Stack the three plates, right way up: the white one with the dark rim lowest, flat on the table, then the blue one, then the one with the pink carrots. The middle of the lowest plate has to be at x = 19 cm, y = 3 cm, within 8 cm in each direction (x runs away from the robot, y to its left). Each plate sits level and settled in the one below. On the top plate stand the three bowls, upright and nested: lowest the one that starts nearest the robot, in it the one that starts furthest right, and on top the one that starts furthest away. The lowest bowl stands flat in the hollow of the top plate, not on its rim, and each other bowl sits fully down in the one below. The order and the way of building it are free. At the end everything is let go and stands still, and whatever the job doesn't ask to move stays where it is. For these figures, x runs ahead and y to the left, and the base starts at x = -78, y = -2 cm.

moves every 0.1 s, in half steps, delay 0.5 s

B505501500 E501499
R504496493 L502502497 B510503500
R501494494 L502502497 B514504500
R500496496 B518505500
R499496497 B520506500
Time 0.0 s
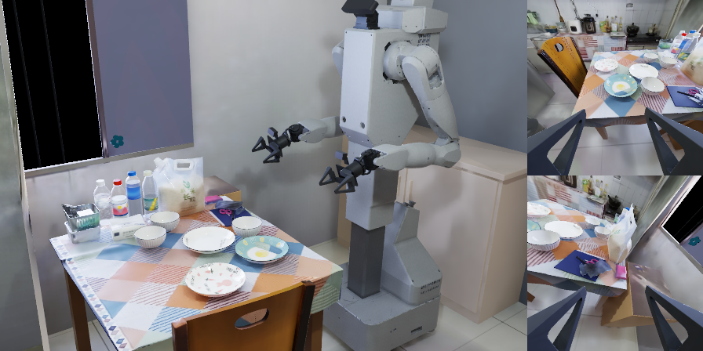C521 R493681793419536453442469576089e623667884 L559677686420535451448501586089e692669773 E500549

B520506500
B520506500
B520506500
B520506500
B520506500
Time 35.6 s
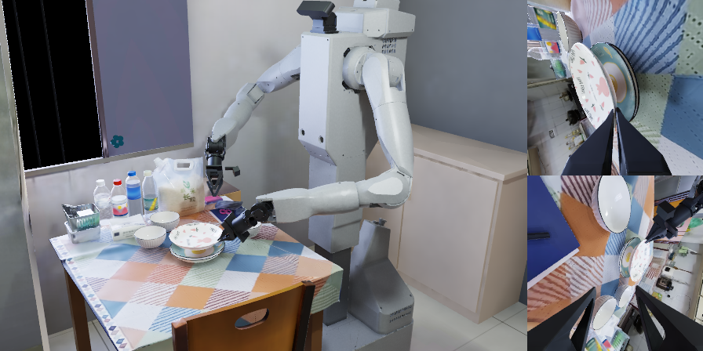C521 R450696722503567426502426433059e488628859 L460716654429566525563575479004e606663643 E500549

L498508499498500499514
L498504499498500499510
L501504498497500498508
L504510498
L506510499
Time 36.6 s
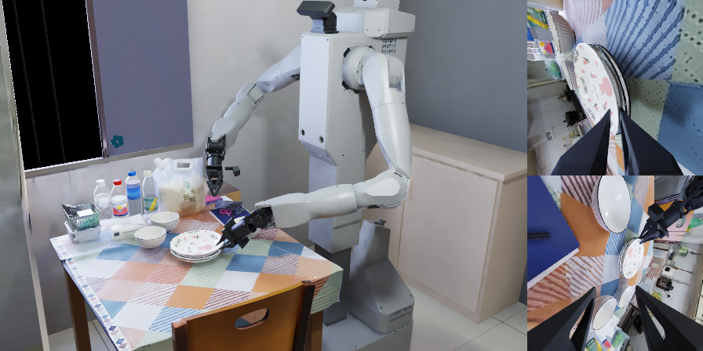C521 R450696722503567426502426433059e488628859 L459721654429566525563575480014e605664645 E500549

L504506498
L502504497
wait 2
R519506496512500500500 L515488495
R536512492521500501500 L527476491
R574514476534498502487 L556454483500502500511
R604520466545498500487 L578442473502500501511
R617518456548498499483 L604440466500500500522
R570500459523498500492 L581472475499500497516
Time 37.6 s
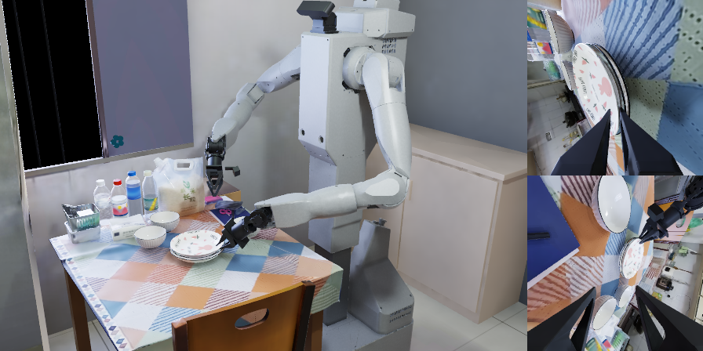C521 R450697723502569428502428431059e488630857 L460721654430567524564574479014e607663644 E500549

R563500459525498501496 L590478481499500494510
R530504486520500503500 L561484493
R544504476519498503495 L575468493501502498512
R557508477523498500494 L589462475501500498512
R551510483523498501494 L592462478501500498514
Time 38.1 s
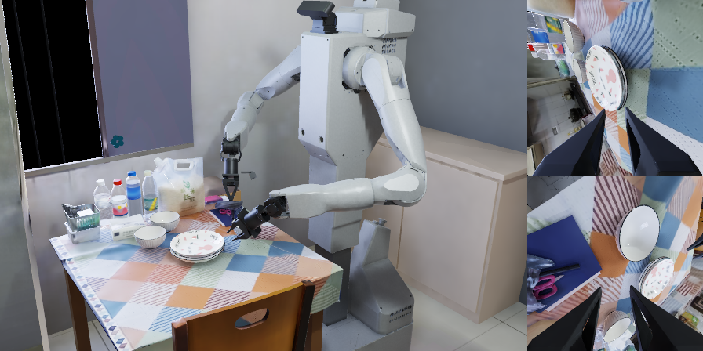C521 R472703717503590456503456410038e488639848 L475707648429566524562575478038e621657637 E500549

R538500474510498499500 L585476480498502496508
R510496488 L557488491499502497507
R495496497 L539496498
L519498503
L508498503
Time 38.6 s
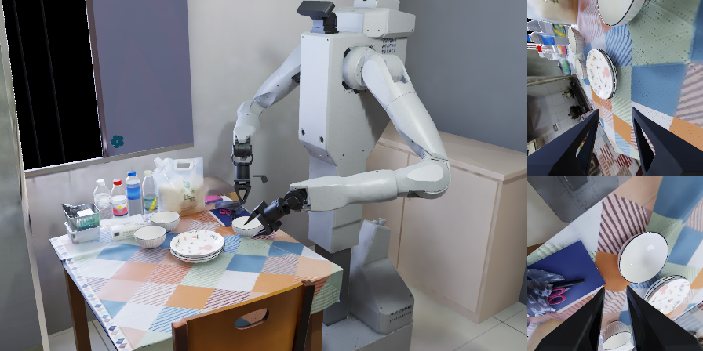C521 R484707715502597478504477403032e488646838 L492698644429566524563575478053e637648631 E500549

hold
hold
hold
hold
hold
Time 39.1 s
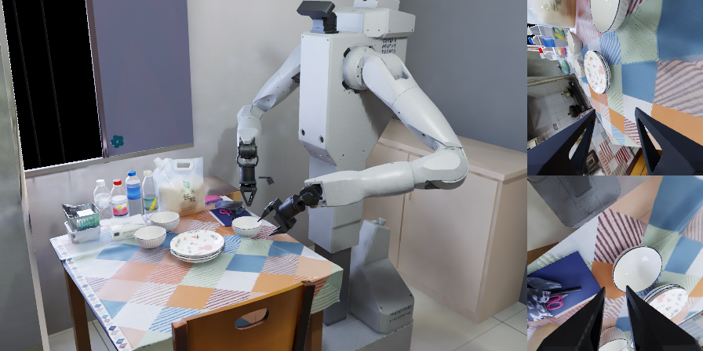C521 R485706713502598478504478402031e488649833 L500696642430567524564574478059e645640627 E500549

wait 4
R497518501
R496536500
R497552498
R503558495500502500500
R505550492498500499493
R510544492499500497493
R506530494501500498485
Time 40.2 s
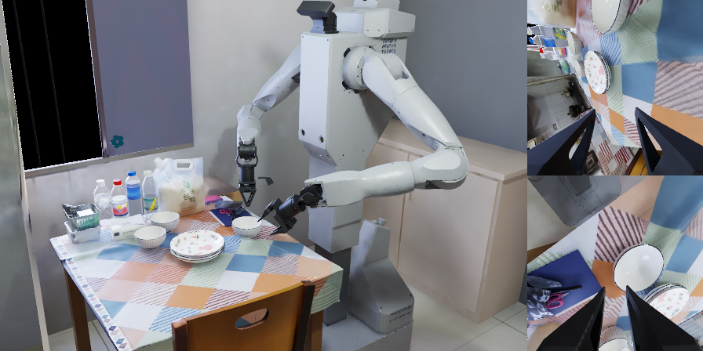C521 R482708713500598479503479402031e489650833 L501696643430567524564574478059e646640628 E500549

R504520493500500500489
R505510496498500499482
R504504498498500499488
R504502500
R506502499
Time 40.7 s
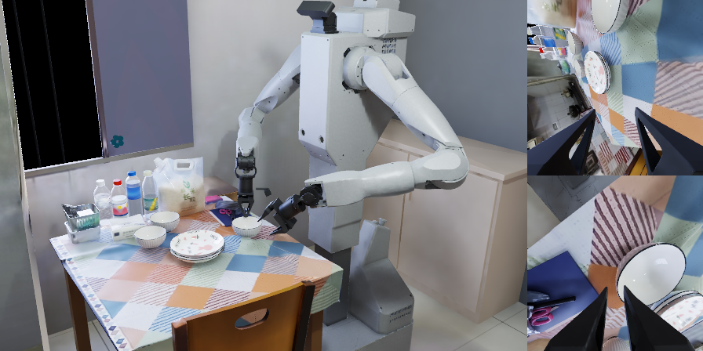C521 R482719712500598479503479402019e490652831 L500696643430567524564574478059e646640628 E500549

R506502499
R504502500
R504502500
hold
hold
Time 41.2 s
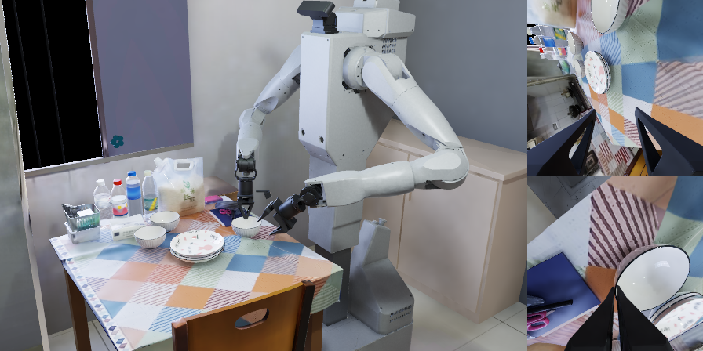C521 R482720711499598478503478402005e491653831 L500696643430567524564574478059e646640628 E500549

R499486497
R496468495499498497496
R489452491
R487442487
R463422472
R453408459497500505497
R431410437496500507497
R419418418495498504497
R417442417493498503497
R419462426
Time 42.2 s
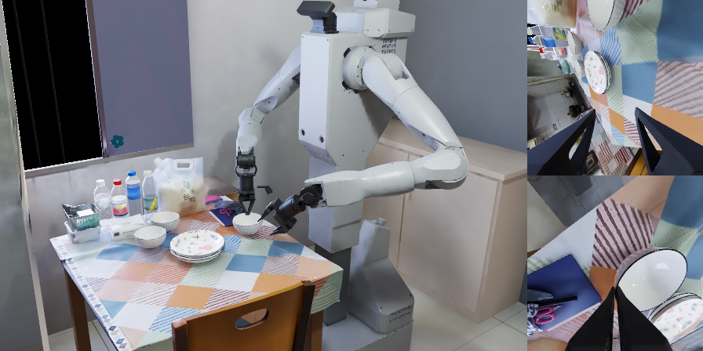C521 R482713712503598481503481402004e488652828 L500696643430567524564574478059e646640628 E500549

R437480442
R452486453
R449488446
R433488437
R420492424
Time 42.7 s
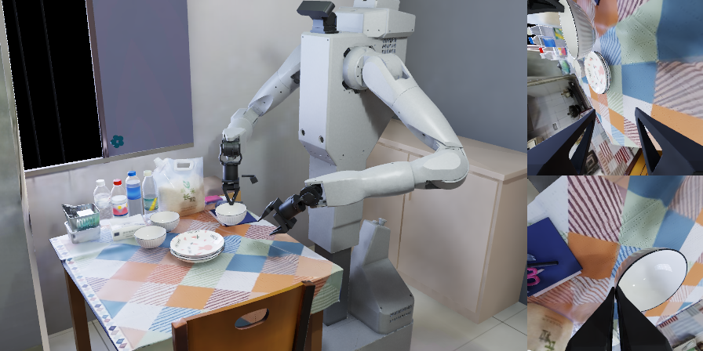C521 R465699697500598479504479402004e480651816 L501696643430567524564574478059e646640628 E500549

R418496420498500503497
R433504430
R446506440
R465506462
R477506476
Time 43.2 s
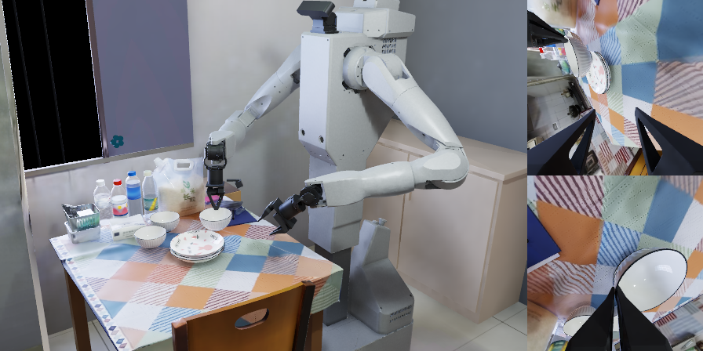C521 R451700685500598480504480402004e477650802 L501696643430567524564574478059e646640628 E500549

R488496485
R491492492
R494486491
R494486491
R494484491
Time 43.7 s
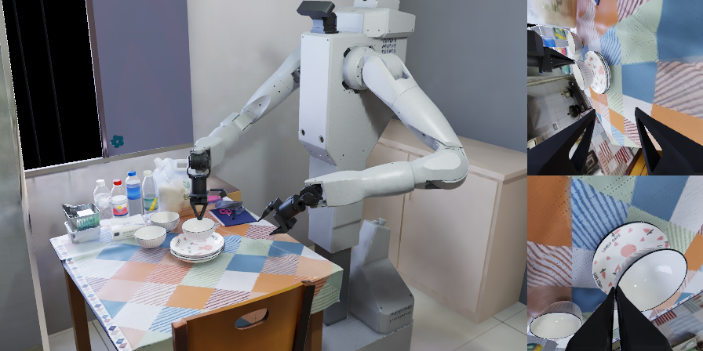C521 R441705675500598480504480402004e474649789 L501696643430567524564574478059e646640628 E500549

R494486491
R494488494
R498492496
R498496499
hold
hold
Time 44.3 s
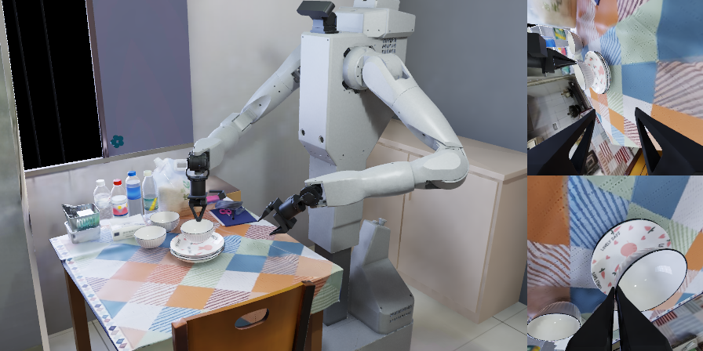C521 R440705674500598480504480402004e474649788 L501696643430567524564574478059e646640628 E500549

R501514503498500503497
R502528508497500505497
R507540511
R505544515499502502497
R505542510
R505538510
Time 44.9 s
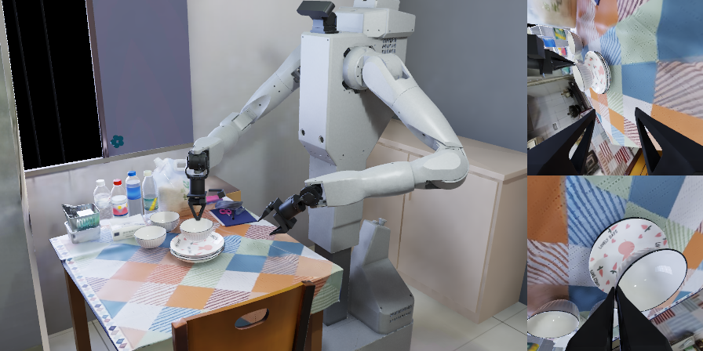C521 R439704673499598479505479402004e474649788 L501696643430567524564574478059e646640628 E500549

R502526508
R501514503
R498506499500500500521
R500504500502500501521
R501504503503500499517
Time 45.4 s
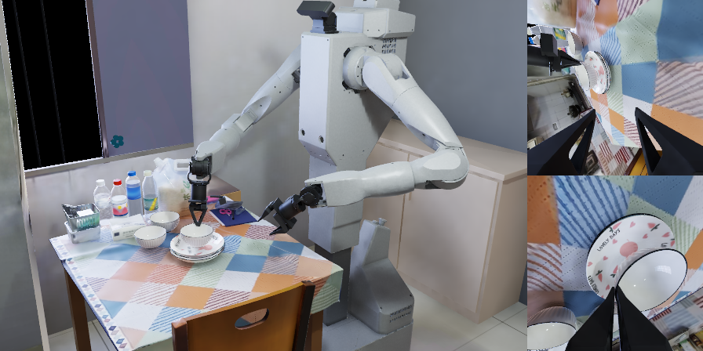C521 R440712675496597477505477403004e476651790 L501696643430567524564574478059e646640628 E500549

R501506506
R503508507
R503508507
R503508507
R502504504
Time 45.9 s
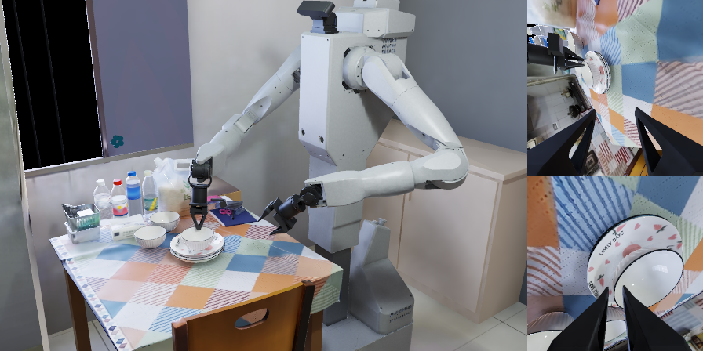C521 R440713674496597476506476403022e476651790 L500696643430567524564574478059e646640628 E500549

hold
hold
hold
R501486503
R500470507
R499458513497514501500
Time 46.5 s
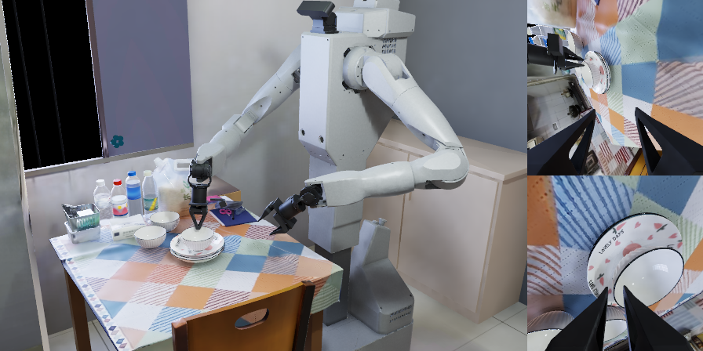C521 R439713674496597476506477403023e476651790 L500696643430567524564574478059e646640628 E500549

R494452517497528501500
R484458540498544499500
R481468557500554496500
R467494583500562496500
R454512596500564496500
R445520607502566497505
R446520608502564497505
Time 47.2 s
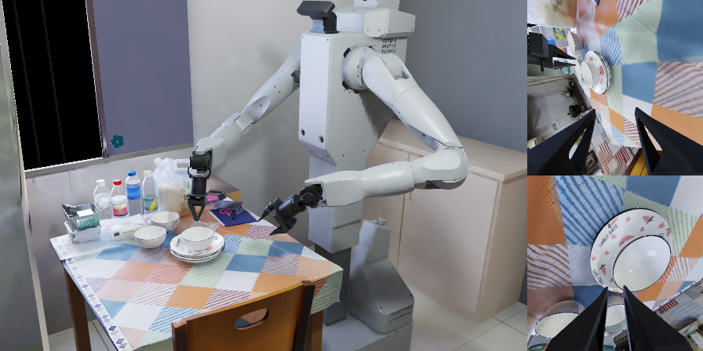C521 R437702677491597476488475404023e476651794 L500696643430567524564574478059e646640628 E500549

R455516594500558496505
R461514584500552496500
R470512566501542498500
R476510553501534498500
R485506535501522498500
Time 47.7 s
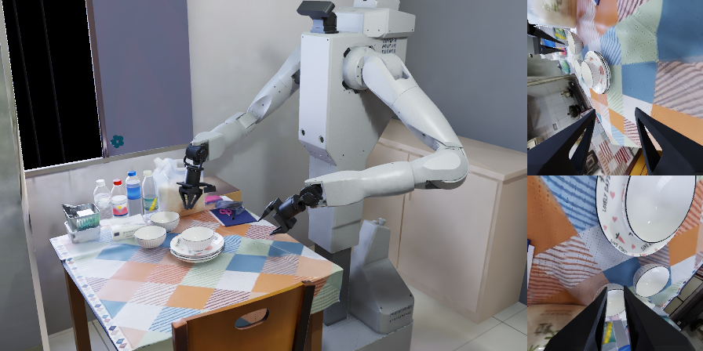C521 R425702699483597483437476426026e480653806 L500696643430567524564574478059e646640628 E500549

R490506524501514498500
R495502511500508500500
R497502508
hold
hold
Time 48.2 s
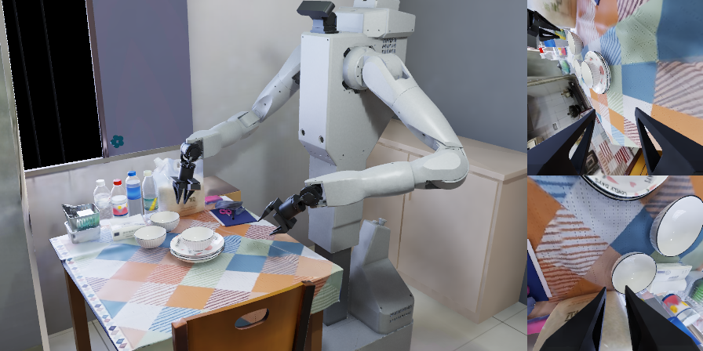C521 R417704714480597489415477452028e483653813 L500696643430567524564574478059e646640628 E500549

hold
hold
hold
hold
hold
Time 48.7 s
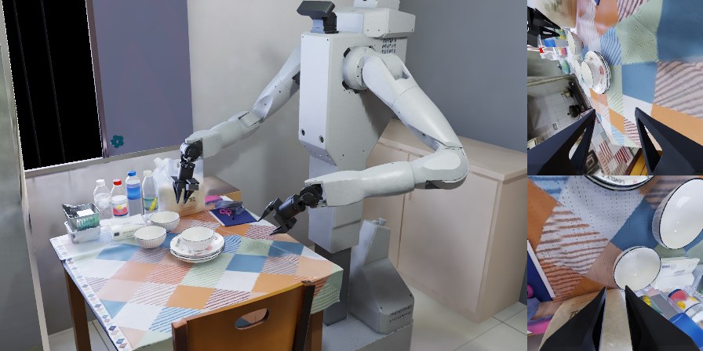C521 R417705715480598490413478455028e483654814 L500696643430567524564574478059e646640628 E500549

hold
R496518502
R492536505
R492552505
R497560501500498496500
R498552496499498497495
R497542493498498499495
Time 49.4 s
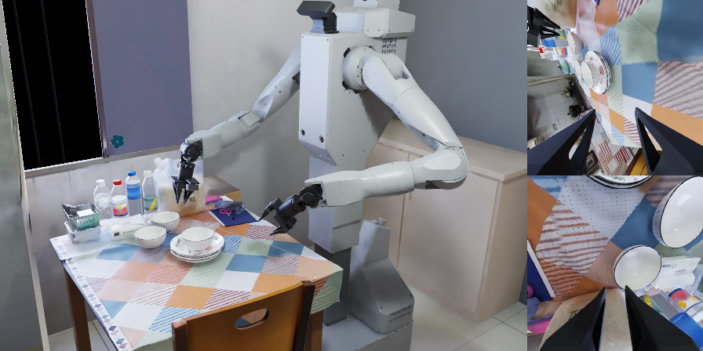C521 R417705716480597490413477455028e484654814 L500696643430567524564574478059e646640628 E500549

R499528494498498499485
R503520492499500497489
R502510494500500500482
R502504494500500500488
hold
